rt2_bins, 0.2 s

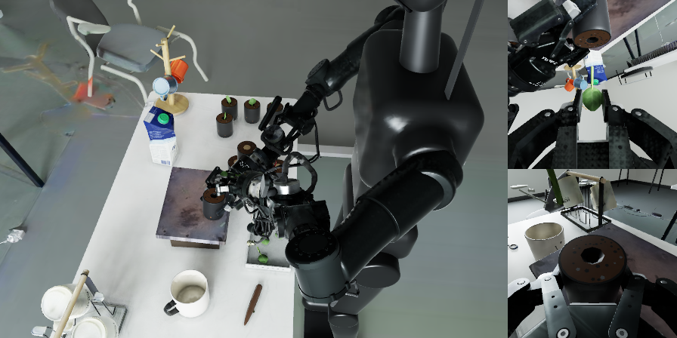R 437 57 132, 59 74 -32, 78 -62 0, 63. L 392 60 258, 60 -61 -52, 78 58 23, 27. Camera 240 753 1057, 8 -67 -73, -99 -12 0

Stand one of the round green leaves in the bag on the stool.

0 128 128 128 128 128 128 103 139 124 119 115 136 144 180
